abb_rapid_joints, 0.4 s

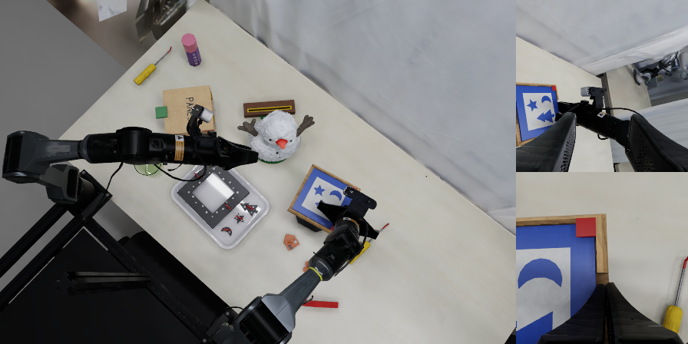R joints -5 105 -76 16 38 -28, 459 -311 160, 49 11 -86, 22 -98 0, 0. L joints -49 91 -96 2 29 -65, 338 -63 439, 65 -68 -34, -14 -55 83, 41. Camera 170 -243 1273, 18 16 -97, 67 -74 0
T_ROB_R: MoveAbsJ [-5.4,105.3,-76.4,16.0,37.8,-28.3], vmax, fine, tool0;
T_ROB_R: g_MoveTo 0.0;
T_ROB_L: MoveAbsJ [-48.9,90.7,-96.0,1.6,28.8,-64.6], vmax, fine, tool0;
T_ROB_L: g_MoveTo 41.2;

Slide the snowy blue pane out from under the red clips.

T_ROB_R: MoveAbsJ [-1.5,104.1,-75.0,13.0,37.4,-22.6], vmax, fine, tool0;
T_ROB_L: g_MoveTo 40.3;
